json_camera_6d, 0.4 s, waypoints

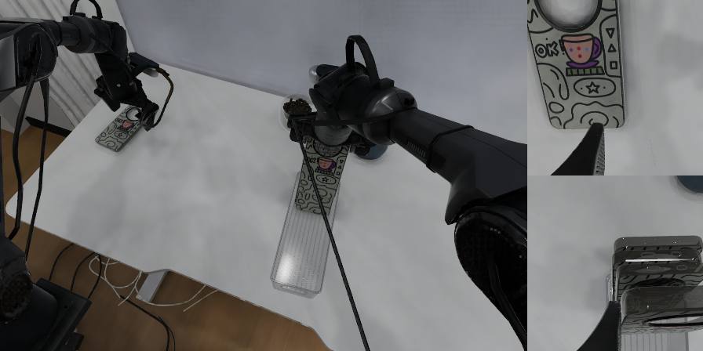R 119 -64 616, 11 16 98, 96 22 -14, 80. L -314 -145 813, -8 53 84, 86 47 -21, 97. Camera 713, 0 -54 -84
{"right": {"position": [0.119, -0.064, 0.616], "rotation": [0.241, -0.962, 0.131, 0.964, 0.222, -0.143], "gripper": 0.080}, "left": {"position": [-0.314, -0.145, 0.813], "rotation": [0.509, -0.703, 0.497, 0.857, 0.470, -0.212], "gripper": 0.097}}

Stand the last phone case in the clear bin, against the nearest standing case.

{"right": {"position": [0.119, -0.064, 0.616], "rotation": [0.241, -0.962, 0.131, 0.964, 0.222, -0.143], "gripper": 0.069}, "left": {"position": [-0.401, -0.136, 0.863], "rotation": [0.451, -0.754, 0.478, 0.893, 0.384, -0.236], "gripper": 0.098}}
